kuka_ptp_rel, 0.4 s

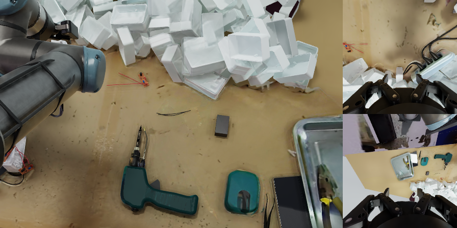R joints 46 -126 111 -95 -71 -42, 375 -312 403, 46 1 -89, -1 100 1, 88. L joints 93 -68 110 -154 -85 -14, 630 445 79, 35 11 -93, -31 95 0, 88. Camera 106 26 897, 44 10 -89, 23 -97 0

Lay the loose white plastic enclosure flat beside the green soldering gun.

L: PTP_REL {A1 -0.31, A2 1.68, A3 -0.89, A4 -0.67, A5 0.28, A6 -0.77}
L: GRIP(46.2)
